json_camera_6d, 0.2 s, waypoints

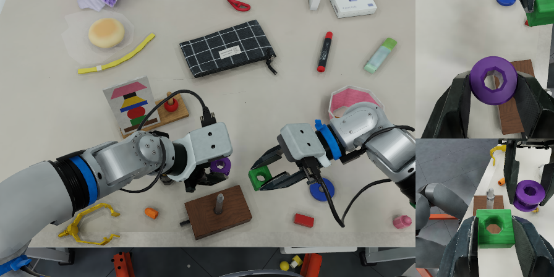R 87 62 531, -81 48 33, -34 -85 41, 32. L 22 49 570, 67 17 72, 22 88 -41, 35. Camera 671, 0 -44 -90
{"right": {"position": [0.087, 0.062, 0.531], "rotation": [-0.472, -0.218, -0.854, -0.340, -0.849, 0.405], "gripper": 0.032}, "left": {"position": [0.022, 0.049, 0.570], "rotation": [0.707, -0.435, -0.557, 0.221, 0.885, -0.411], "gripper": 0.035}}

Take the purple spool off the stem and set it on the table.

{"right": {"position": [0.087, 0.061, 0.531], "rotation": [-0.472, -0.218, -0.854, -0.340, -0.849, 0.405], "gripper": 0.000}, "left": {"position": [0.023, 0.030, 0.596], "rotation": [0.687, -0.488, -0.538, 0.306, 0.866, -0.395], "gripper": 0.000}}
